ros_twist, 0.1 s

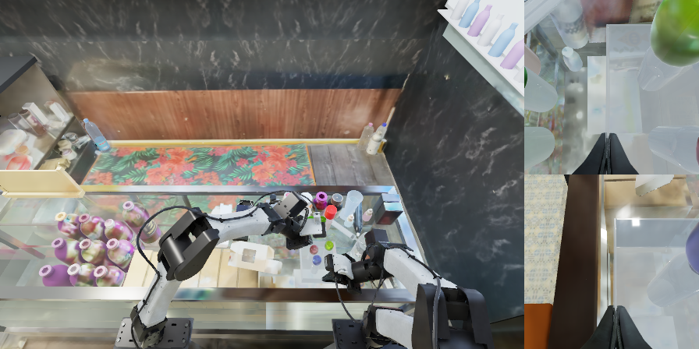R 140 -196 46, 1 76 -65, 100 -3 -2, 2. L 265 -157 41, -3 -64 -77, -100 3 2, 2. Camera -106 -11 859, 63 2 -78, 1 -100 -1

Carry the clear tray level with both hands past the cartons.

right_twist: {linear: {x: -0.039, y: 0.081, z: 0.139}, angular: {x: -0.02, y: 0.01, z: -0.07}}
right_gripper: {position: 0.000}
left_twist: {linear: {x: -0.039, y: 0.072, z: 0.142}, angular: {x: 0.02, y: 0.03, z: -0.09}}
left_gripper: {position: 0.000}
